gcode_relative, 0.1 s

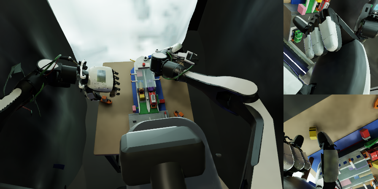R 555 -148 74, 2 8 -100, -94 34 1, 34, tips 43 103 66, 46 44 72, 22 75 5, 35 74 -9, 46 75 -28. L 393 168 125, -49 -12 -86, 13 -99 7, 33, tips 39 -103 73, 39 -44 75, 22 -73 14, 35 -74 -2, 50 -73 -16. Camera 22 43 765, 51 -3 -86, -4 -100 1

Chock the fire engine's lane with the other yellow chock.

T1 G91 G1 X0.7 Y0.0 Z-0.4 A-0.2 B0.1 C-0.4 S39.4
T2 G91 G1 X0.0 Y0.0 Z0.0 A0.0 B0.0 C0.0 S39.0
